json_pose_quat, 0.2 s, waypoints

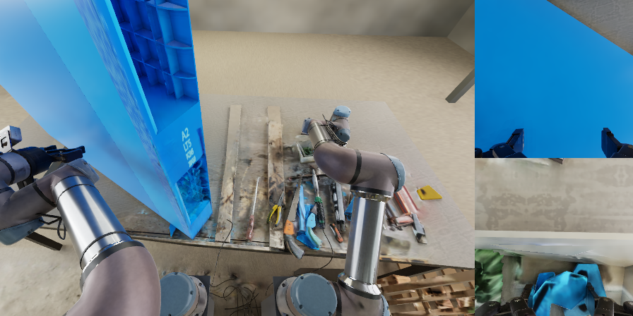R 771 -502 25, 0 0 -100, 28 -96 0, 61. L 382 579 465, 83 -1 -56, 2 100 0, 87. Camera -63 33 990, 62 -1 -78, 1 -100 2
{"right": {"position": [0.771, -0.502, 0.025], "rotation": [0.001, 0.990, 0.141, -0.001], "gripper": 0.061}, "left": {"position": [0.382, 0.579, 0.465], "rotation": [0.469, 0.008, 0.883, -0.003], "gripper": 0.087}}

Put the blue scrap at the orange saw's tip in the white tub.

{"right": {"position": [0.770, -0.502, 0.035], "rotation": [0.001, 0.990, 0.139, 0.000], "gripper": 0.073}}
